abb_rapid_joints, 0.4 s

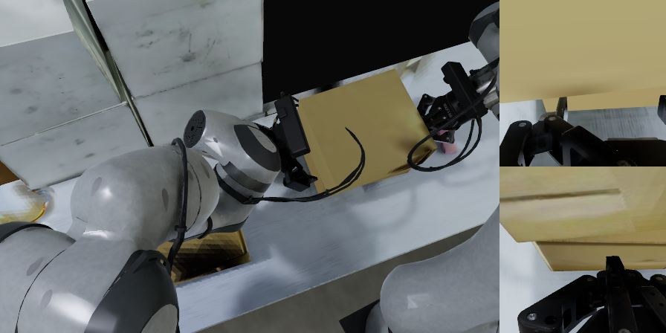R joints -36 20 -15 -128 40 109 24, 354 -540 76, 13 68 -73, 98 -19 1, 0. L joints -35 40 -19 -103 -67 155 -64, 400 -304 59, -15 -68 -72, -98 22 0, 88. Camera 68 5 951, 39 -19 -90, -43 -90 0
T_ROB_R: MoveAbsJ [-35.8,20.1,-15.0,-128.0,39.6,109.3,24.0], vmax, fine, tool0;
T_ROB_R: g_MoveTo 0.0;
T_ROB_L: MoveAbsJ [-34.9,40.1,-19.0,-103.4,-66.9,154.9,-64.1], vmax, fine, tool0;
T_ROB_L: g_MoveTo 87.6;

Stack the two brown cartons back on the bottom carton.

T_ROB_R: MoveAbsJ [-35.4,18.2,-14.6,-129.3,39.7,107.6,25.1], vmax, fine, tool0;
T_ROB_L: MoveAbsJ [-35.4,39.4,-19.4,-103.0,-66.7,154.2,-65.3], vmax, fine, tool0;
T_ROB_L: g_MoveTo 87.5;
